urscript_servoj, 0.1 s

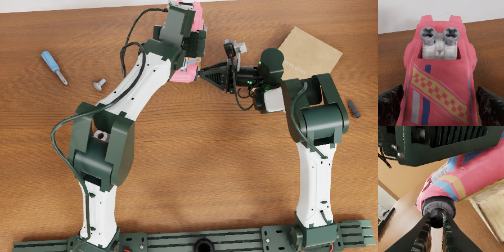R joints 7 138 67 67 -74 33, 448 -26 101, 15 99 -2, 80 -14 -59, 18. L joints -25 124 99 -21 -10 -10, 542 30 144, 70 -13 -70, -18 -98 0, 89. Camera 16 28 886, 33 -1 -94, -5 -100 -1
servoj([0.1224, 2.4085, 1.1650, 1.1739, -1.2894, 0.5765]) # right
rq_move(205) # right
servoj([-0.4348, 2.1650, 1.7275, -0.3594, -0.1740, -0.1732]) # left
rq_move(13) # left

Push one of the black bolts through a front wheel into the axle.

servoj([0.1236, 2.4169, 1.1643, 1.1692, -1.2778, 1.2493]) # right
rq_move(214) # right
servoj([-0.4364, 2.1821, 1.7392, -0.3782, -0.1801, -0.1834]) # left
rq_move(44) # left
